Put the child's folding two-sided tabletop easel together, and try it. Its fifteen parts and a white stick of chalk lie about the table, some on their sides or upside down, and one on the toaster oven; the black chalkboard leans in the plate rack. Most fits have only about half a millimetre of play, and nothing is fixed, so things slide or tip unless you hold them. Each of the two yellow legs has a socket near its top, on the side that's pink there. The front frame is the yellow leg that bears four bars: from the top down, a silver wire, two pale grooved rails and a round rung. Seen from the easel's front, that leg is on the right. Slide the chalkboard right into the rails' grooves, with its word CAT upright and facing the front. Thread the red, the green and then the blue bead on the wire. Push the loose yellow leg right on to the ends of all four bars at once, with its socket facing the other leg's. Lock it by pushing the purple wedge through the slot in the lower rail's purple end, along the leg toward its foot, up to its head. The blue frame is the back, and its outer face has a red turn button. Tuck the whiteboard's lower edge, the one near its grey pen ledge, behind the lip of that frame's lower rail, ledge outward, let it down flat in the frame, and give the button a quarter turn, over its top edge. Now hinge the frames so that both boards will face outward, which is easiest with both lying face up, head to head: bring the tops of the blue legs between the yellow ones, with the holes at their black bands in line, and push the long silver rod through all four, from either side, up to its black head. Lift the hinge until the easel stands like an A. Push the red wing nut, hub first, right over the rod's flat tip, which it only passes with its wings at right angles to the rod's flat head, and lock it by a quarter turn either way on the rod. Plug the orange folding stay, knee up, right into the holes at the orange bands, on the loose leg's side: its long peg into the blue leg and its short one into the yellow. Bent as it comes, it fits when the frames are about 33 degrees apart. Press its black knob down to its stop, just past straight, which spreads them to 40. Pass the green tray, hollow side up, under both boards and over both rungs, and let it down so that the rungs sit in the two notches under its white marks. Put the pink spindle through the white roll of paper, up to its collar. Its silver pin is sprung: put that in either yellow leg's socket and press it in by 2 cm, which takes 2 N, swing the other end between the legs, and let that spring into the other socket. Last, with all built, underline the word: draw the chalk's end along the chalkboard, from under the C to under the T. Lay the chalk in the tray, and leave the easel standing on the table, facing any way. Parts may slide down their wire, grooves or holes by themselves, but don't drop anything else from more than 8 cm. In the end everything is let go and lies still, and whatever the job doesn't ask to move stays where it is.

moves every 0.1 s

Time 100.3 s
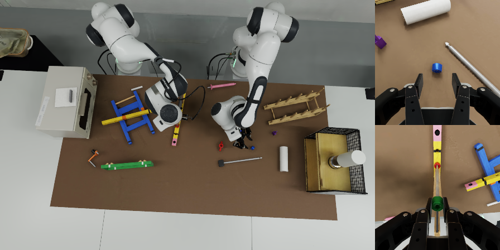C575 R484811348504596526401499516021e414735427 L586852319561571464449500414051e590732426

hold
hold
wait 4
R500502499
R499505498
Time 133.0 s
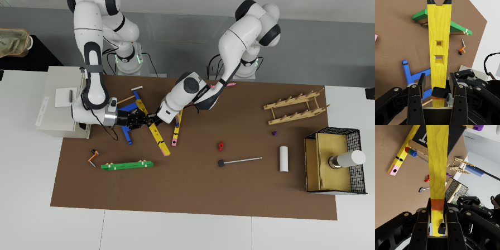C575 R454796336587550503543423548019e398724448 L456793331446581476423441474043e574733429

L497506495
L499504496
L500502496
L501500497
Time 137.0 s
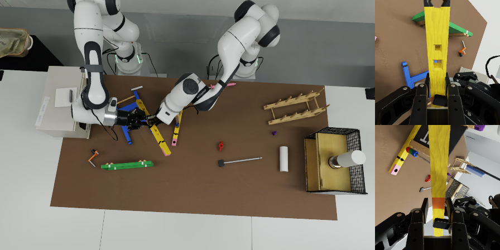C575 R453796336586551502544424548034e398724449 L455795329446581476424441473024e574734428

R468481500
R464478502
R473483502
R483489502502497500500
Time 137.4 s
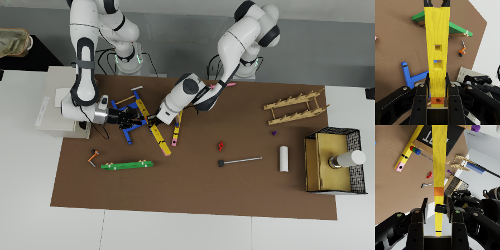C575 R445791336587550500544424548034e397723451 L455795329446581475424441474024e574734428

R493495502502497500500
R497498502502497500500
R497499502502497500500
R497499502502497500500
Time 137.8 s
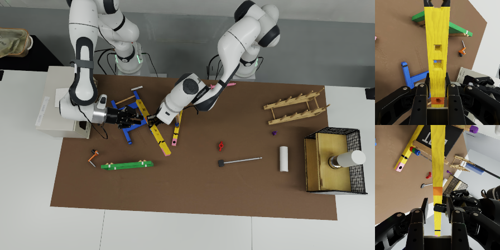C575 R444790336587550501543424548034e397723451 L455795329446581475424441474024e574734428

R497499500502498500500
R497500498
R499501497
R500501498
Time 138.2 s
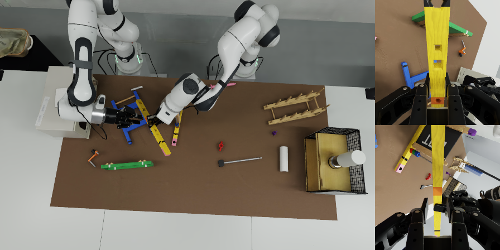C575 R443790336587550502543423548034e396724450 L455795329446581475424441474024e574734428

R502501498
R501500499
hold
hold
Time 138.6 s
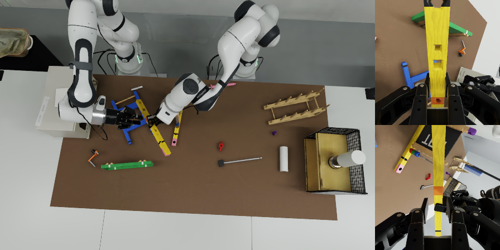C575 R443790336587550503543423548034e396724449 L455795329446581475424441474024e574734428

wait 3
R500485503496499500500
R500470504492498500500
R500466505491498500500
R499451507487497501500 L503487504502503496490
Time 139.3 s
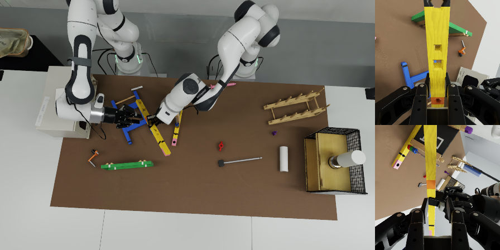C575 R443783336587550502542425552034e397723451 L455794329446581476423441474024e574734428

R498439510483496500500 L507473507504506493490
R497438511481496500500 L513471513506509489490
R496441511481496500500 L518475517506510488490
R496447511482496500500 L522482519506511486490
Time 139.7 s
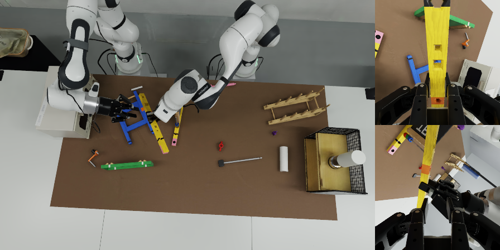C575 R443765338586551497541435564034e398722459 L458787334451586485417448478024e574734429

R497464508487497499500 L519492514504508489490
R497465508486496498500 L521497515504508488490
R496464509485496498500 L524501517504508487490
R496457510483495498500 L528502521504510486490
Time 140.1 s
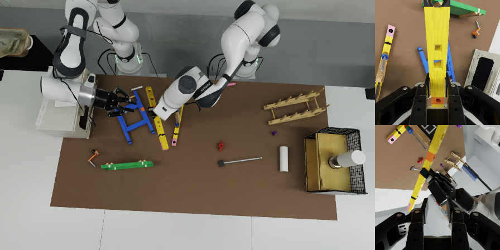C575 R442754341585552494539443572034e399721464 L462785339458590494411457483024e574734429

R497464508486496497500 L524501515503507488490
R497461510485496497500 L526501517503507488490
R497459512483496497500 L529501519504508486490
R496456513481495497500 L531501522504510485490
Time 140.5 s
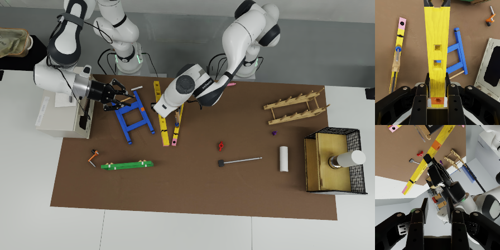C575 R441743344585551490537454581034e400721468 L468785346466594503406466490024e574733429

R494453517479495497500 L535500524504511484490
R493452521477494496500 L537500526505512483490
R494459519479495496500 L534500523504510484490
R493462522478495496500 L534505523504511483490
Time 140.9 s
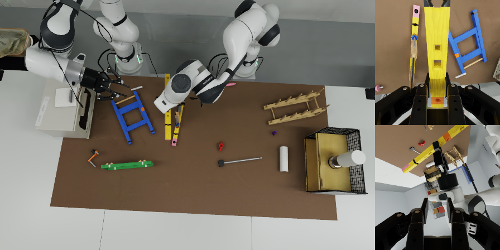C575 R439731349586549485533470590034e401721474 L476785354479597512402479500024e574733429

R492462524476494497500 L535510525505513482490
R494472520480495497500 L528510518503510485490
R494475520480495496500 L522521513503509486490
R495478520479494496500 L519532509503509486490
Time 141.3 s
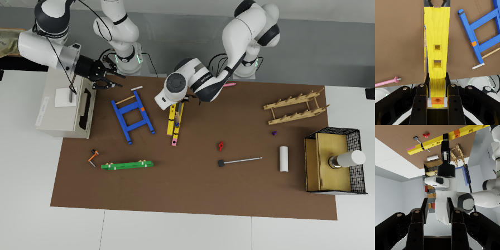C575 R437722355587546481528487595034e402721480 L483788360492598519401490511024e573734429

R496482518481495496500 L516536506503508487490
R497483518478494496500 L513540503502505490490
R499483519475494496500 L510540501500503492490
R502485516473493496500 L510528498499501494490
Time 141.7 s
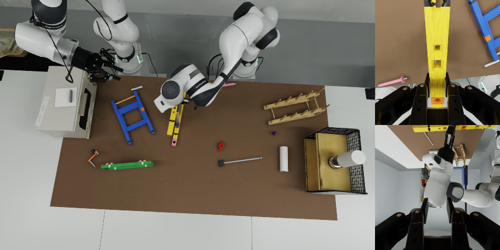C575 R436717359588543478523503597034e402722484 L484798363499597523401496516024e572735427

R505488514472493495500 L508517496497501495490
R509495506471493495500 L507508495496500496490
R513501499470494495500 L507505494496500496490
R517512491470494496500 L507504494496500496490
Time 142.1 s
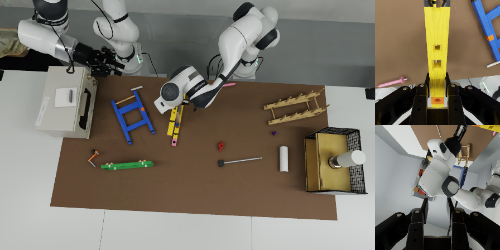C575 R439715362590535475514531594034e403723489 L485801363501597524401497516024e572735426

R521520486470494496500 L507504495496500496490
R521530484471495496500 L505504496497500497490
R519538484473496496500 L504503498498499498490
R513534488478497496500 L503502499
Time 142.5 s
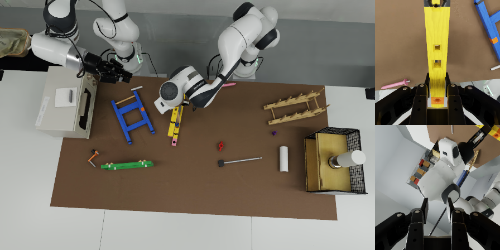C575 R445724357593528474507554584034e403723490 L486802362503598522402499517024e572735427

R510537490479498496500 L502500500
R508538491479498496500 L502499500
R508541490479498496500 L501498501
R508545490480498497500
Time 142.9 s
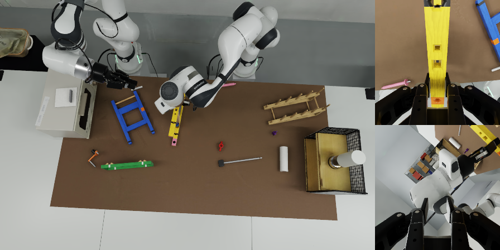C575 R447735355594522475504568573034e402723490 L486802362503598521401500516024e572735427

R507547490480498497500
R507548489480498497500
R505535491485500497500
R504536491485500497500
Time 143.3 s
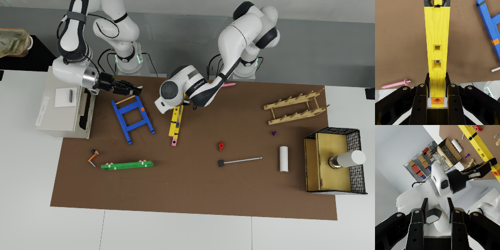C575 R449749354595518476501578563034e402722487 L486802362504598521401500516024e572735427

R504537492484500497500
R504543491483500497500
R503535492486501497500
R503537491486500498500
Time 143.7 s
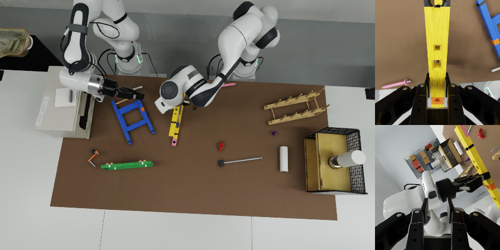C575 R450760353596514477500585552034e401722482 L486802362504598521401500516024e572735427

R502539491485500498500
R503544491484500498500
R502536493487501497500
R502538493487500497500
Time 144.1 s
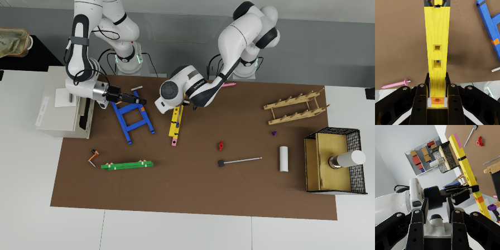C575 R451771351597511478499591542034e400721476 L486802362504598521401500516024e572735427

R501539494486500498500
R502544494485499498500
R502534495488500497500
R502536495487500497500
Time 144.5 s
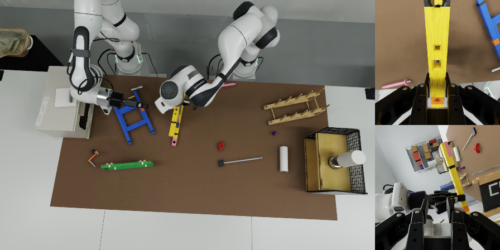C575 R452783350598509480498595532034e399721468 L486802362504598521401500516024e572735427

R502539495486499497500
R502544495485499497500
R501536496488500497500
R501538495488500497500
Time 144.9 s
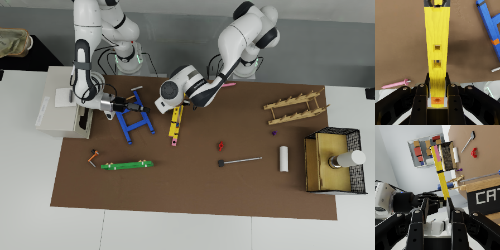C575 R452794350598506482498598521034e397722459 L486802362504598521401500516024e572735427

R501538495487500498500
R502537494487500498500
R502534493488500498500
R501524493491501499500
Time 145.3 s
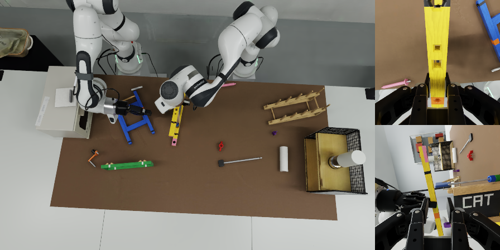C575 R452804350599503484499599513034e396723451 L486802362504598521401500516024e572735427

R501519492491501499500
R501516493492501499500
R501514493492501499500
R501514494493502499500
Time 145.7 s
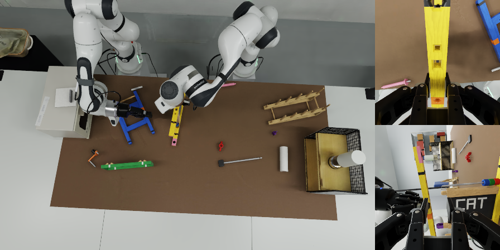C575 R453810349599502485499600508034e396725445 L486802362504598521401500516024e572735427

R500513494493502499500
R500513495494502499500
R500512495494502499500
R501512494494502499500
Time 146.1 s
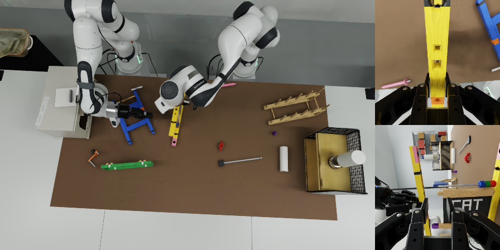C575 R453813349599501486499600505034e395726442 L486802362503598521401500516024e572735427

R500509494495502499500
R500506495495502499500
R500504495496502500500
R500503496496502500500
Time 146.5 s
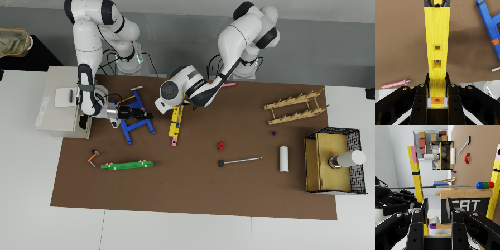C575 R453814349599501486500600503034e395727440 L486802362503598521401500516024e572735427

R500502496497502500500
R500502497497502500500
R500502497497502500500
R501503498
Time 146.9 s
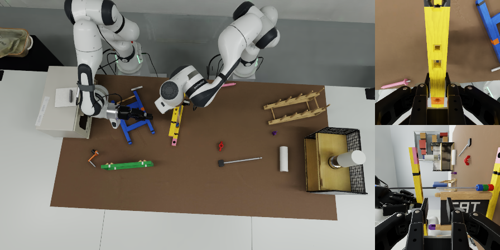C575 R453814348599500485500600501034e395727440 L486802362503598521401500516024e572735427

R501502499
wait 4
L500502501
L501504501
L501506501
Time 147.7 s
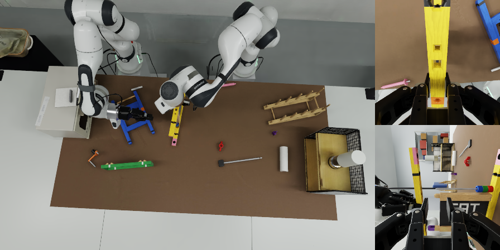C575 R453815347599500484500600500034e395727439 L486802362503598521401500516024e572735427

L501507501
L501508501
L501509502
L502509502
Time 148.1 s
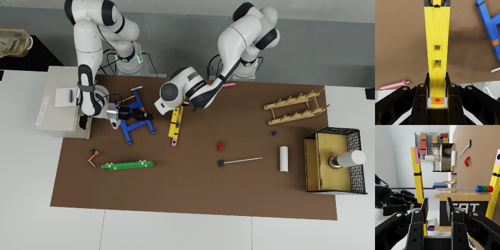C575 R453815347599500484500600500034e395727439 L486804361503598522401499516024e572735427

L502509502
L503509502
L503510502
L503511502
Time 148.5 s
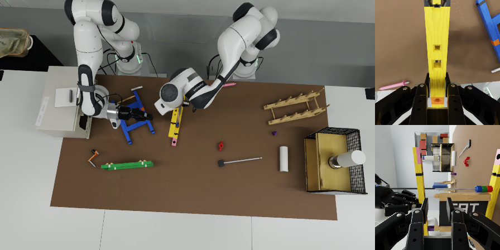C575 R453815347599500484500600500034e395727439 L486805362503597522401499516024e572736426

L503513502
L503512501
L504509501
L504506500
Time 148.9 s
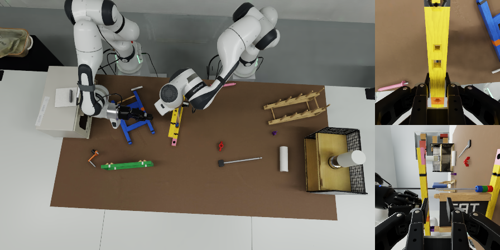C575 R453815348599500484500600500034e395727440 L485807362503597522401499516024e572736426

L504505500
L505504500
L505504500
L505503500
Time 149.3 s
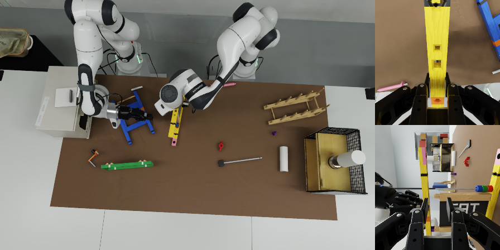C575 R453815348599500484500600500034e395727440 L485808362503597522401499516024e572735426

L505501500
L505499500
L504498500
L503498500
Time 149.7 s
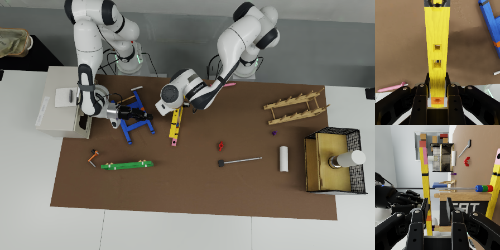C575 R453815348599500484500600500034e395727440 L486809362503598522401500515024e572735427

L501498501
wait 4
L499503501
L499505501
L499507501
